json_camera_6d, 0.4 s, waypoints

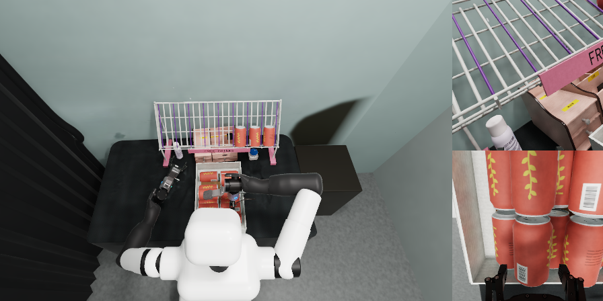R 29 289 1224, -1 54 84, -4 -84 54, 72. L -280 60 1385, 28 -74 61, 86 48 18, 72. Camera 1324, 0 -54 -84
{"right": {"position": [0.029, 0.289, 1.224], "rotation": [-0.999, 0.028, -0.024, -0.037, -0.844, 0.535], "gripper": 0.072}, "left": {"position": [-0.280, 0.060, 1.385], "rotation": [0.424, -0.476, -0.770, 0.860, 0.477, 0.179], "gripper": 0.072}}

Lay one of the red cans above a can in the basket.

{"right": {"position": [0.024, 0.315, 1.264], "rotation": [-0.999, 0.030, -0.023, -0.038, -0.840, 0.542], "gripper": 0.072}, "left": {"position": [-0.280, 0.060, 1.385], "rotation": [0.424, -0.476, -0.770, 0.860, 0.477, 0.179], "gripper": 0.072}}
